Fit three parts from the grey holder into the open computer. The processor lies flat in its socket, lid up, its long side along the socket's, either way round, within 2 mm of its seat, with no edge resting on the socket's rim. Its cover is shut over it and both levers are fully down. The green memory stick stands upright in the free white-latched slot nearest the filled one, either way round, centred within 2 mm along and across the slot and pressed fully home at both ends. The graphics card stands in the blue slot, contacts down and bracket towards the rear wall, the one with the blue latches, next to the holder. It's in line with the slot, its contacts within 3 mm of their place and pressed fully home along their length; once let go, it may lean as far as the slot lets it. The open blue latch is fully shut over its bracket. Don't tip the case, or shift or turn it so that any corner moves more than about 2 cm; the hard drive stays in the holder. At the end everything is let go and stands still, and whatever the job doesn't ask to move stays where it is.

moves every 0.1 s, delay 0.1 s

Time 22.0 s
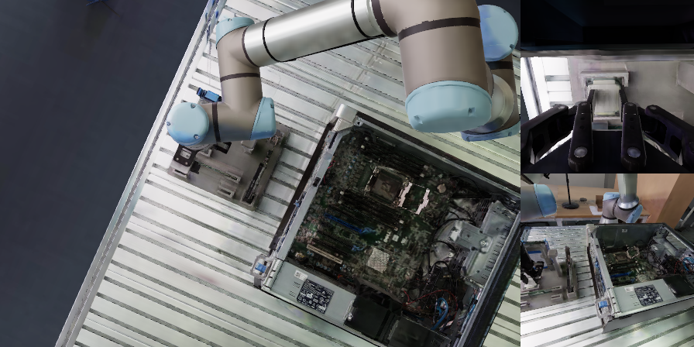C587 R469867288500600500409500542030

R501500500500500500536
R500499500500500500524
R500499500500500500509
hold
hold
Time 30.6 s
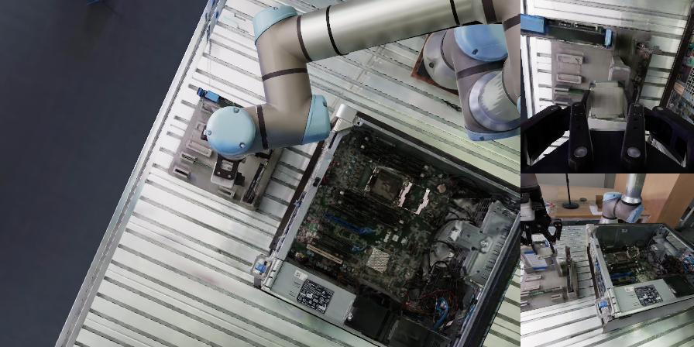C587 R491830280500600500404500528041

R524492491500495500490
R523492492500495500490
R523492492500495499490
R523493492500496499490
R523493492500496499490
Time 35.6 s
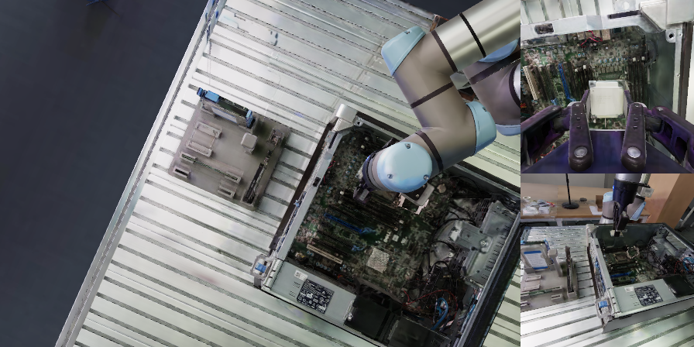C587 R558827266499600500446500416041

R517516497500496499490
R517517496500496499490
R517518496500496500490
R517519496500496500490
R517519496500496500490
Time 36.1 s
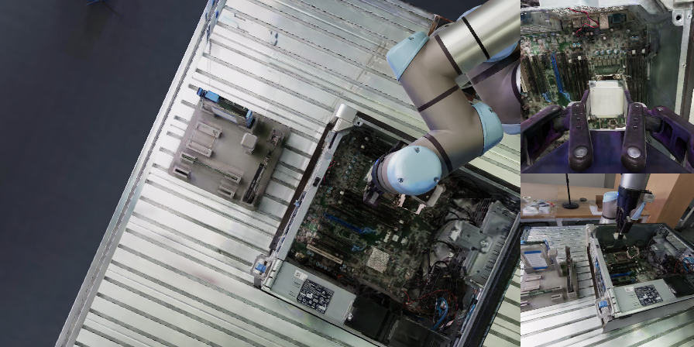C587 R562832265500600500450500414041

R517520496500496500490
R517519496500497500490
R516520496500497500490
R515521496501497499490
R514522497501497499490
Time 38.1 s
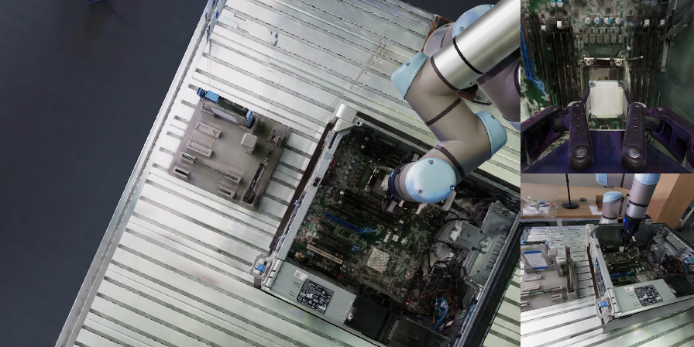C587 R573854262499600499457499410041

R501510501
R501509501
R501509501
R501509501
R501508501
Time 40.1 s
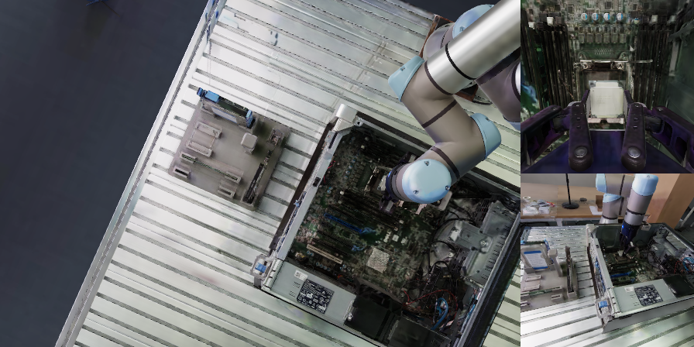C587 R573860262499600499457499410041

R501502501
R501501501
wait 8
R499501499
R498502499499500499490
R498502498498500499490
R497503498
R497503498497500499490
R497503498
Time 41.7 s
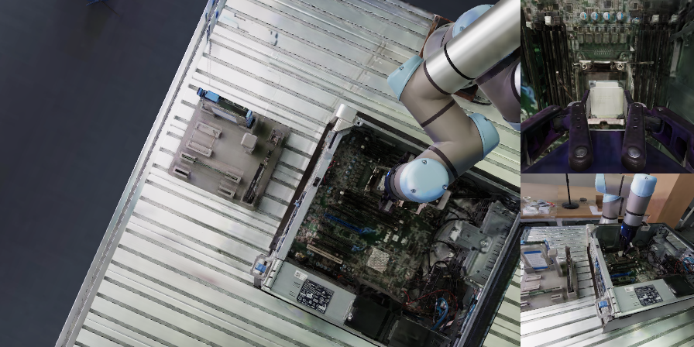C587 R573861262501600499457499410041

R498503498
R498503498498500499490
R498503498
R498503498497500499490
R498502498
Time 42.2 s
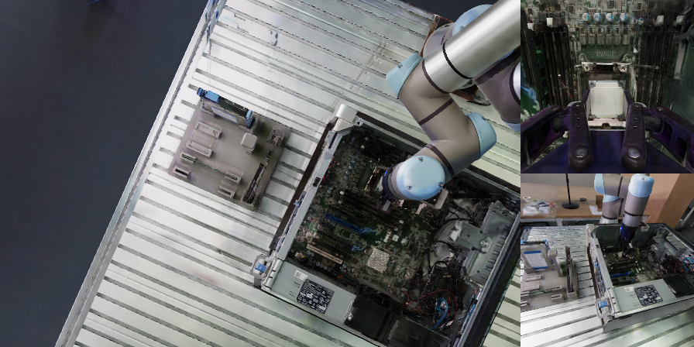C587 R572862261501600496457497410041

R498502498
R498503498498500499490
R498503498498500499490
R498503499
R498502499
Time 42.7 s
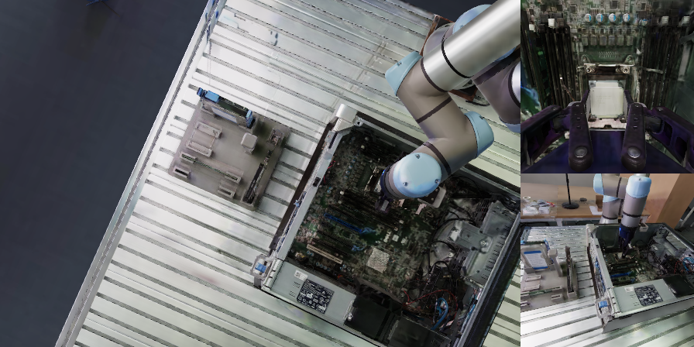C587 R572863261502600494457496410041

hold
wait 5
R501501500
R501502500
R501502500
R500503500
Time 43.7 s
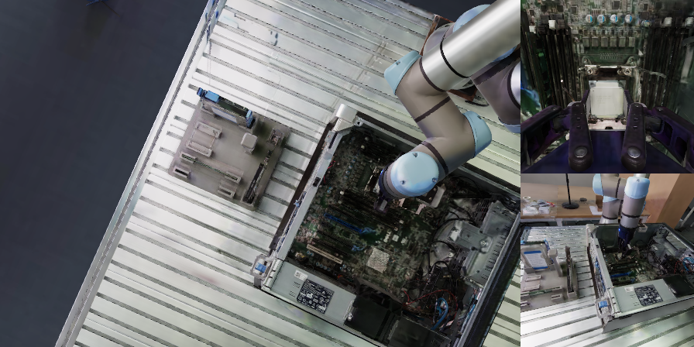C587 R571863261503600493457495410041

R500503500
R500503500
hold
hold
hold
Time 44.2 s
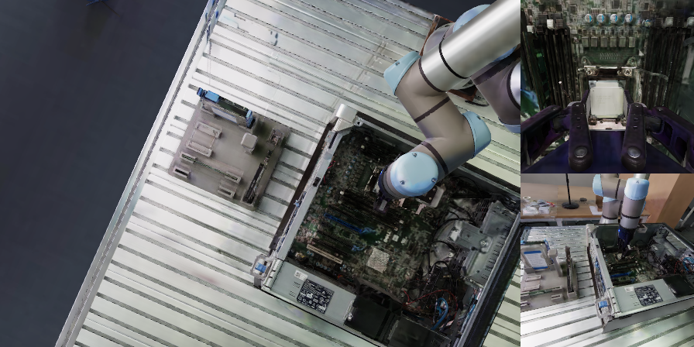C587 R571864261503600493457495410041

hold
hold
hold
R500501500
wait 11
R500501500
hold
hold
hold
hold
hold
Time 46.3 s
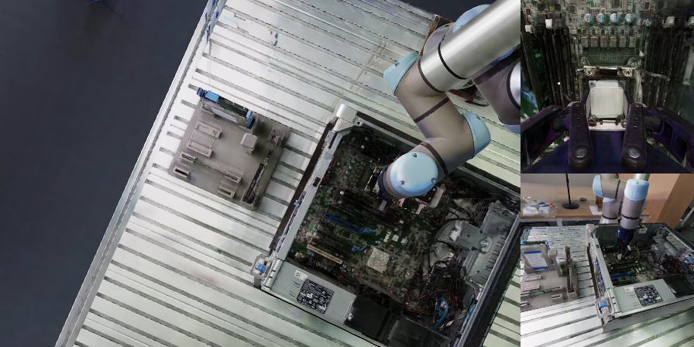C587 R571865261503600494457495410041

hold
R500501500
hold
hold
hold
hold
hold
R501501500
hold
hold
hold
hold
R500500500
R500500501
R500500501
R500500501
R500500501
R500500501
hold
R500500502
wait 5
R500500502
hold
hold
hold
hold
R500500501500500500514
hold
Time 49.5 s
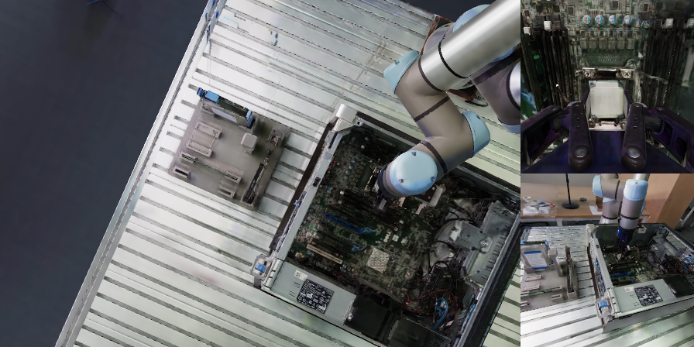C587 R571865261503600493457495410041

hold
hold
hold
R498498497499500501489
R498498497499500501489
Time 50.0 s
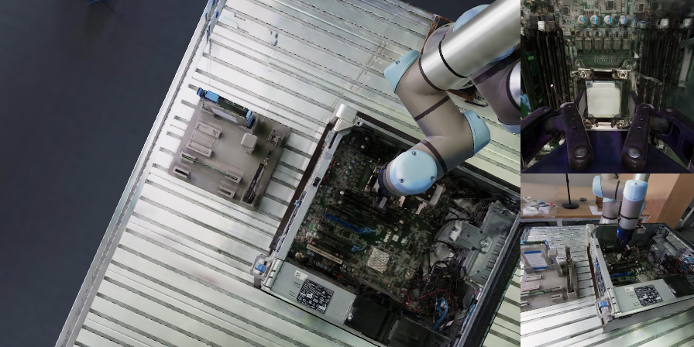C587 R571865262503600494457496410055

R498498497499500501489
R498498497
R499499498
R500497499
R501498501
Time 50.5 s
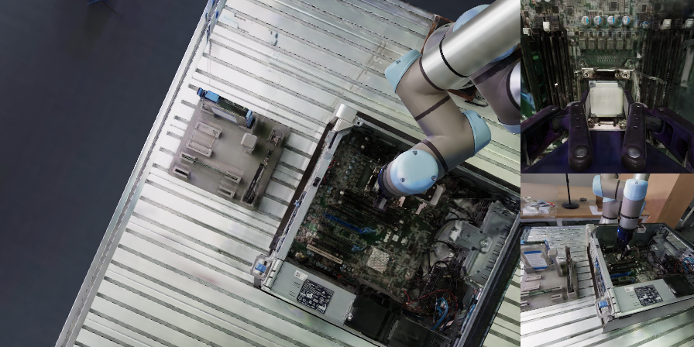C587 R571865262502600493457495410044

R500498500
hold
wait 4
R500497500
R500495500
R500493501
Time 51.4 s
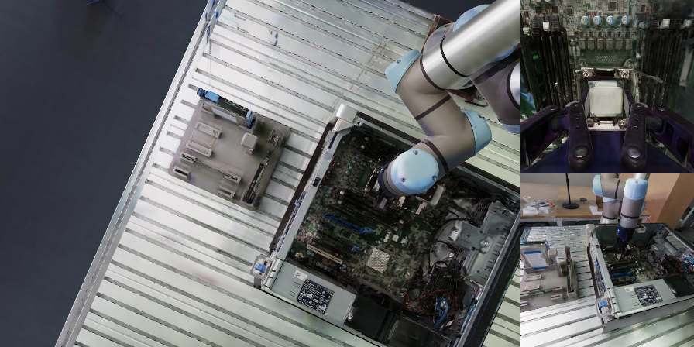C587 R571864262502600493457495410044

R500491501
R500493501
R499494500
R499496500
R499497500
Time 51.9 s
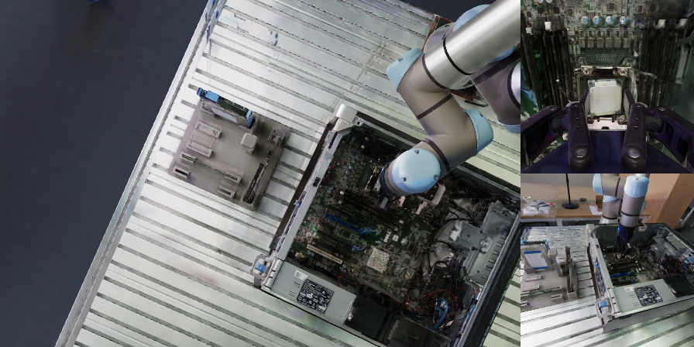C587 R571862262502600494457495410044

R499498499
hold
hold
hold
hold
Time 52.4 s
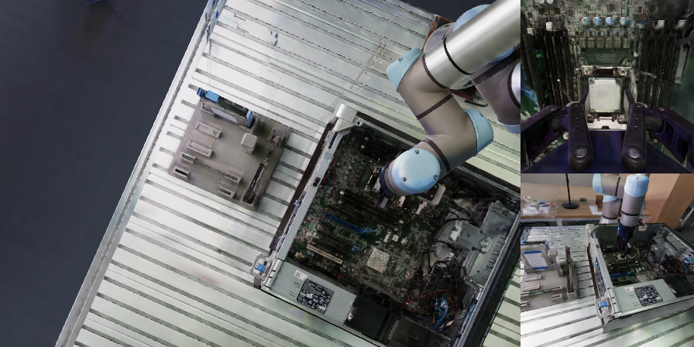C587 R571862262502600494457495410044

hold
R500500500500508499460
R501500500500516499460
R501500500501524499460
R501500500501529499490
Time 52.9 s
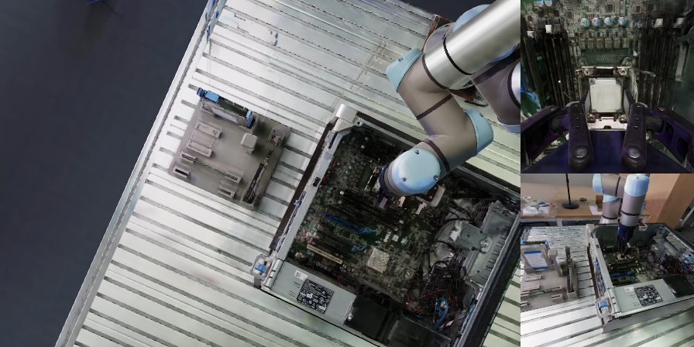C587 R571862262502600493450495414032

R501501500501532499468
R501500499501533499483
R500500499501534499500
R501501499502534499500
R501501499502534499500
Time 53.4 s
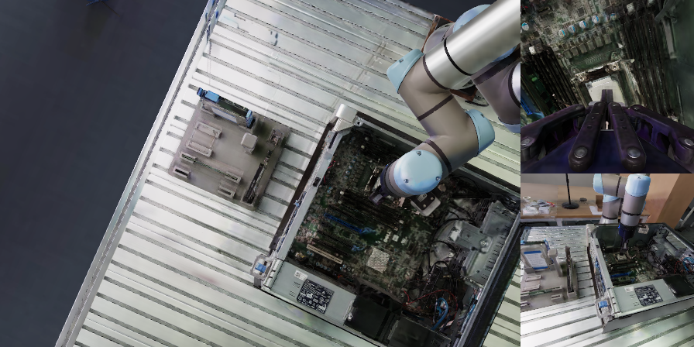C587 R571862262501600494424497435000

R501501499502534499500
R501501499502534499500
R501500500502534499500
R501500500502534499500
R501500500502534499500
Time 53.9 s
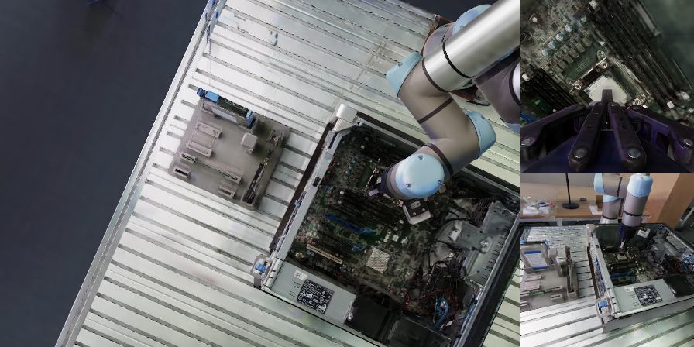C587 R572862261500600496405499469000

R501501500502534499500
R501501500502534499500
R501501500502535499500
R501501500502535499500
R501501500502535499500
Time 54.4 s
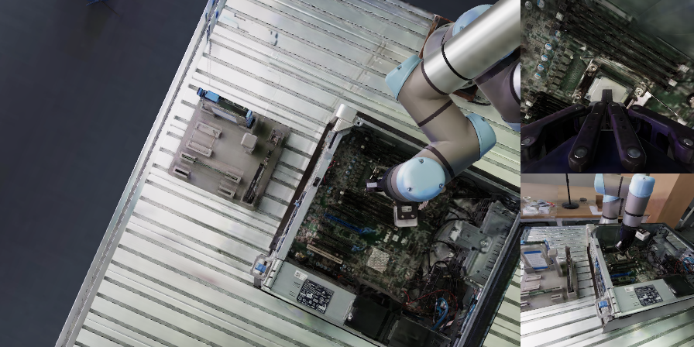C587 R572862261500600498400500501000

R501501500502534499500
R501502500502533499500
R501502500502532499500
R501503500501524500500
R501503500501516500500
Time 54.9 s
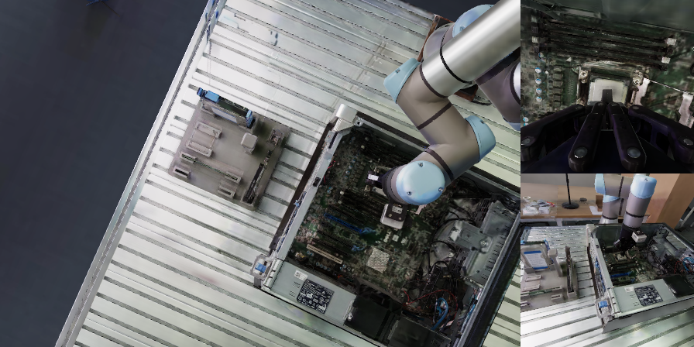C587 R572862261500600500407500537000

R501504500500509500500
R501503500500504500500
R501503500
R502503501
R502502501
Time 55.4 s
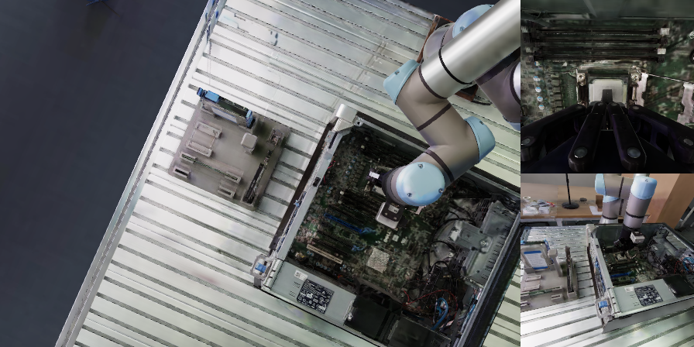C587 R572862261500600500409500542000

R502502501
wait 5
R499500500
R499501500
hold
hold
hold
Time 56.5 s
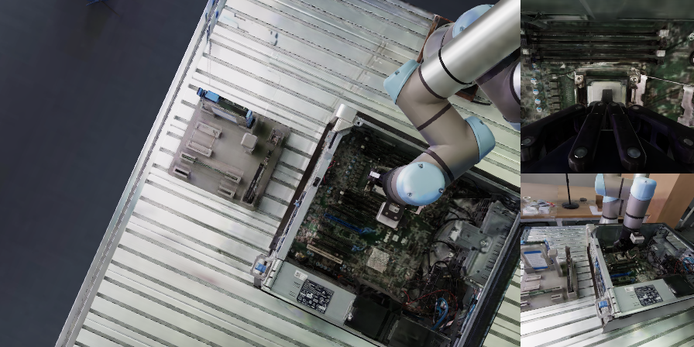C587 R572863261500600500409500542000

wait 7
R500498500
R500497500
R500496500
R500494499
R503490497
R505486496
R509482495
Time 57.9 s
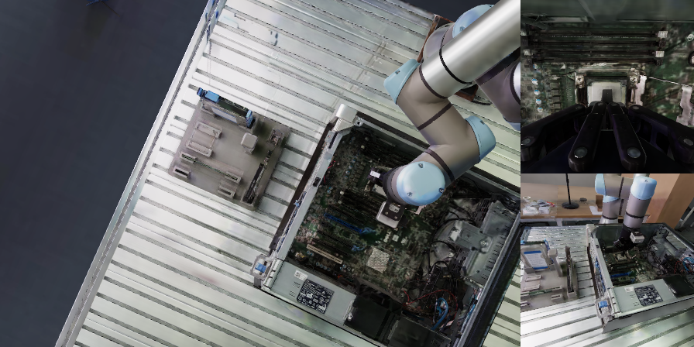C587 R573862261500600500409500542000

R511480494
R512479494
R512479494
R513481493
R515483492
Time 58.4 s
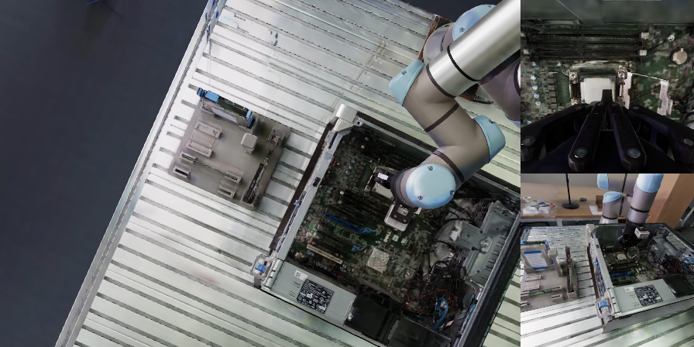C587 R576856260500600500409500542000

R516484491
R517485490
R518485490
R519485490
R519485490
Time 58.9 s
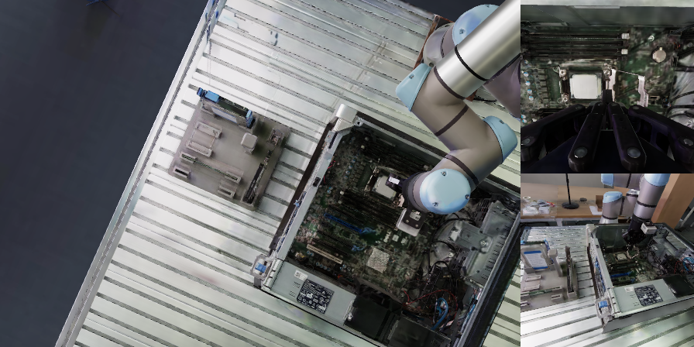C587 R581852257500600500409500542000

R516487491
R517490491
R518493490
R519495490
R520496489
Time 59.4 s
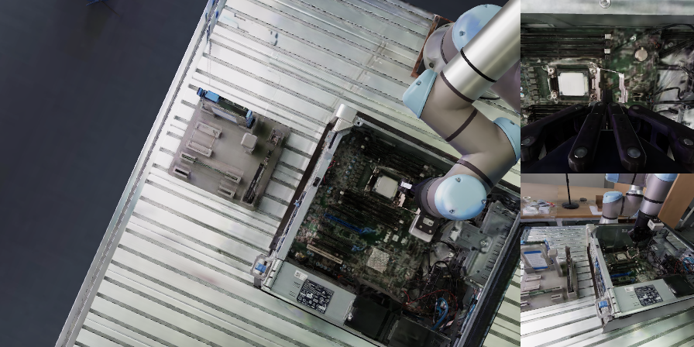C587 R587849254500600500409500542000

R519497490
R518497490
R517498491
R515498492
R514498492
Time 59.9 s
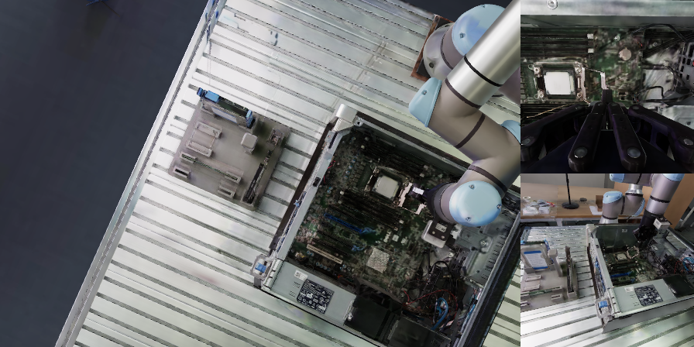C587 R592848252500600500409500542000

R512498493
R510500494
R508502495
R506504496
R505505496
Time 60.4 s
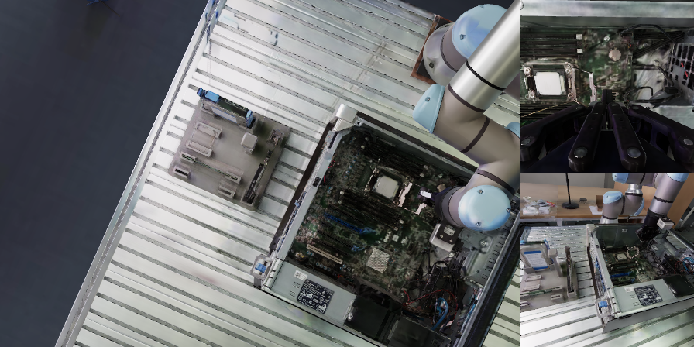C587 R595849250500600500409500542000

R504506497
R504506498
R504506498
R504505498
R503505498
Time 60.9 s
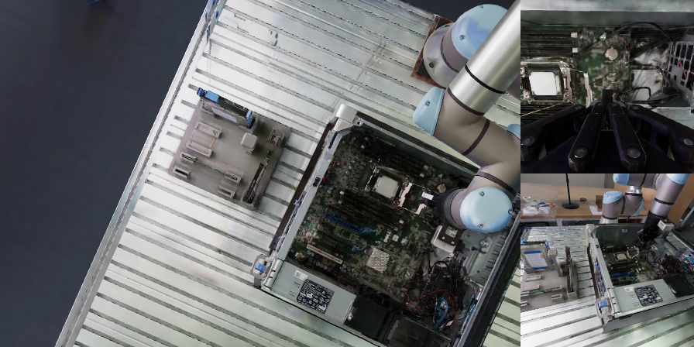C587 R596850250500600500409500542000

R502504499
R501504499
R501504500
R501504500
R500504500
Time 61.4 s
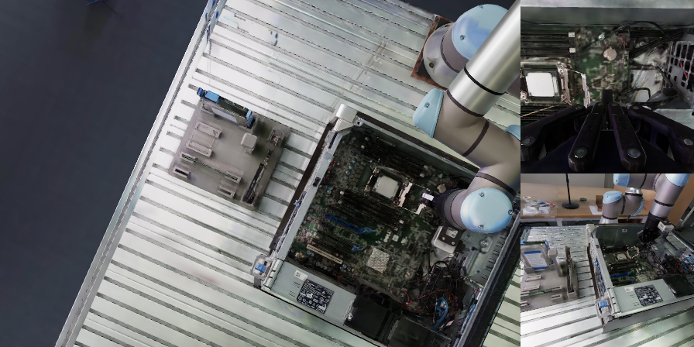C587 R597852249500600500409500542000

R500504500
R500504500
R500505500
R500505500
R500504500
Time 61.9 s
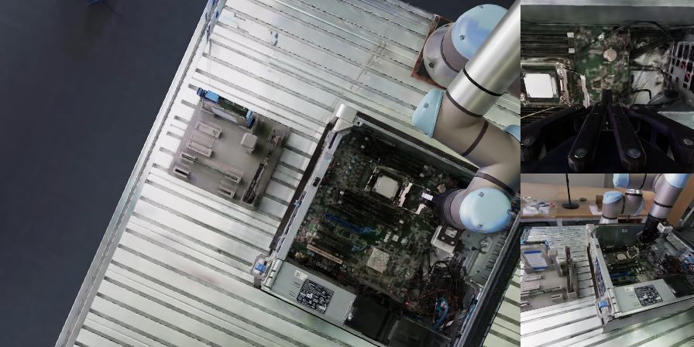C587 R597853249500600500409500542000

R500503500
hold
hold
hold
hold
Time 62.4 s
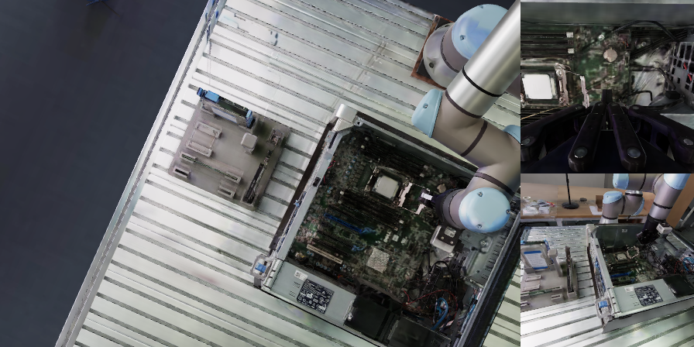C587 R597854249500600500409500542000

hold
R495498501
R489497503
R488497504
R485494505
R483491506
R485491505
R483490506
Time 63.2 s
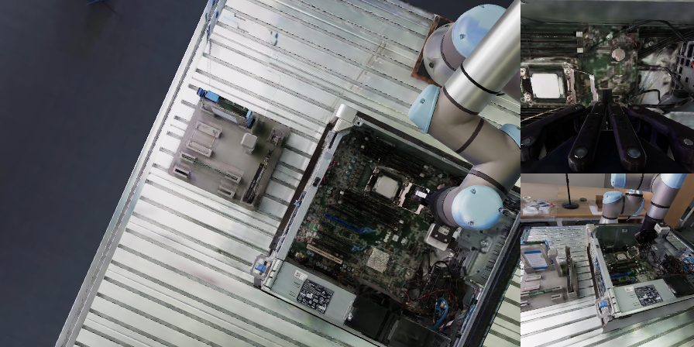C587 R593852251500600500409501542000

R482490508
R485491506
R483492507
R482493508
R483494507
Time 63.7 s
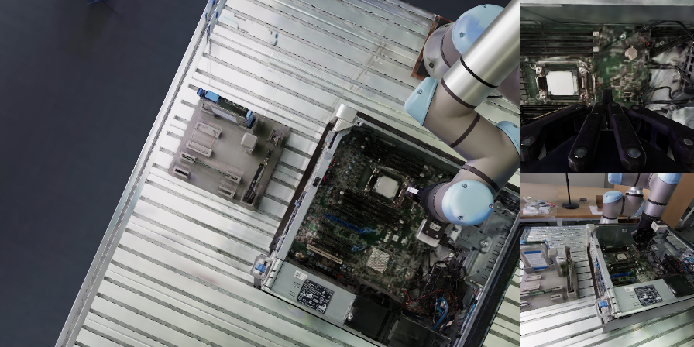C587 R588850253500600500409500542000

R482495508
R481495508
R483496507
R482497508
R481498508
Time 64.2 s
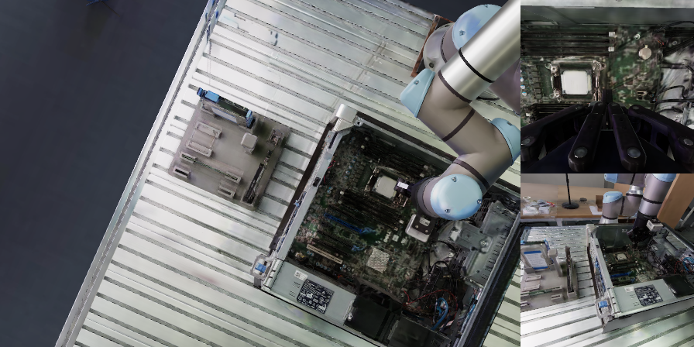C587 R583849255500600500409500542000

R483499507
R483501508
R482504508
R485505507
R485508508
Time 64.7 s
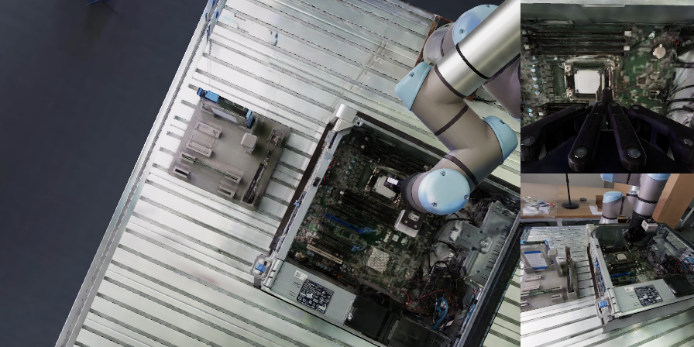C587 R578850258500600500409500542000

R485509508
R486509507
R487510506
R489511506
R490511505
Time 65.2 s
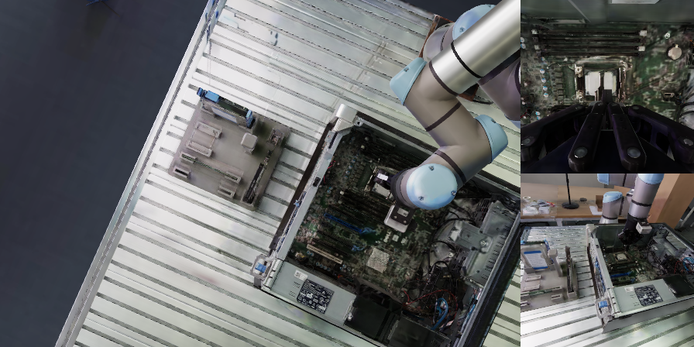C587 R574852260500600500409500542000

R491510505
R492510504
R493509503
R494509503
R495508503
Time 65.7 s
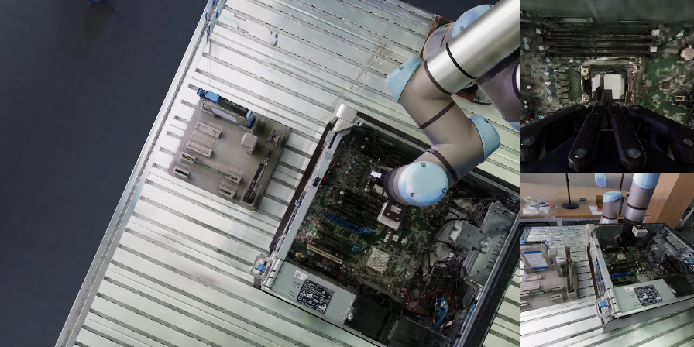C587 R571855261500600500409500542000

R496508502
R496507502
R497506502
R497505501
R498505501
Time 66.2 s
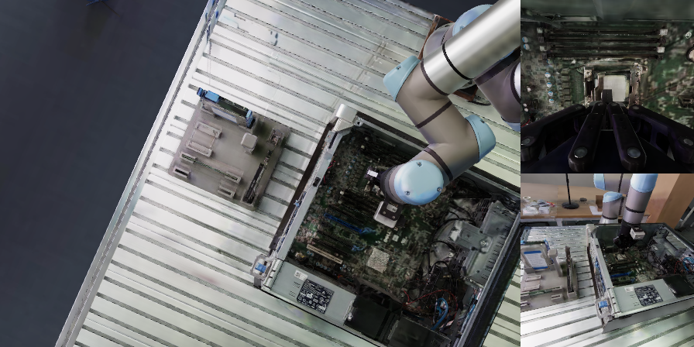C587 R570858261500600500409500542000

R498505501
R499505501
R499504501
R499504501
R498504501
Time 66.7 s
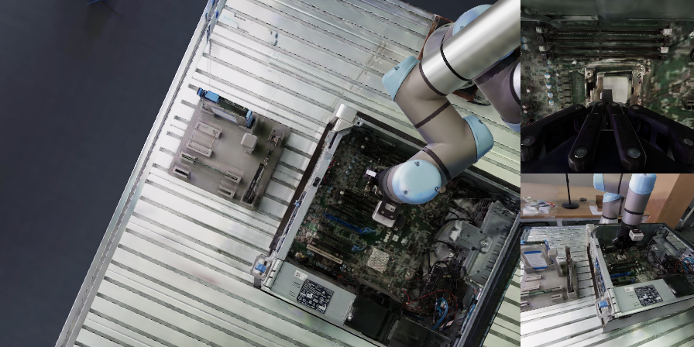C587 R570859262500600500409500542000

R498504501
R498504501
R499504501
R499504501
R499504501
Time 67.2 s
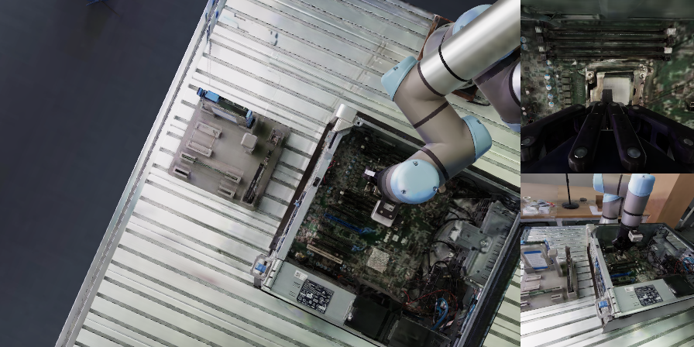C587 R569860262500600500409500542000

R499504501
R499503501
R499502501
hold
hold
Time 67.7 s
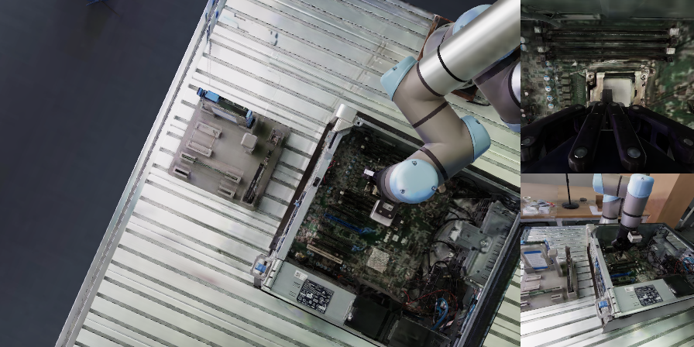C587 R569861262500600500409500542000

hold
hold
R500500500
R500501500
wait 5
R500501500
R499502500
hold
hold
hold
hold
